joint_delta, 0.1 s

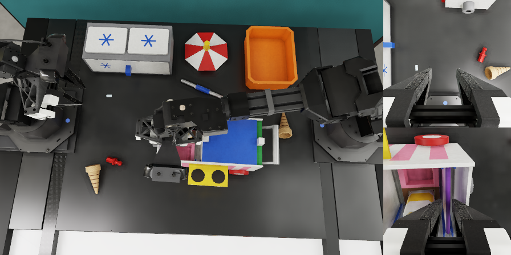R joints 8 36 -30 -1 80 -80, -70 70 114, 1 10 -99, 3 99 10, 14. L joints 0 -52 44 0 68 1, -1 266 232, -1 -50 -86, -100 1 0, 33. Camera -219 13 791, 26 0 -97, 3 -100 1

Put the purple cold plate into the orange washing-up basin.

R500500500500500500486 L500500500500500500501
